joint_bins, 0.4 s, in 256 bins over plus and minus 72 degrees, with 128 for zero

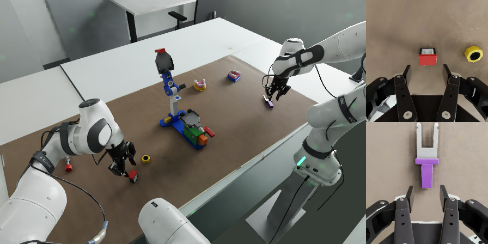R joints -27 -30 13 -164 9 135 12, 327 -492 62, 0 0 -100, -54 -84 0, 42. L joints 94 68 -107 -142 50 95 -77, 372 388 78, -21 -14 -97, 55 -84 0, 58. Camera -175 522 868, 57 -42 -70, -59 -81 0

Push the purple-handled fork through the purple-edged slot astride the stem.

128 133 129 126 128 136 128 122 128 128 128 128 128 128 128 170
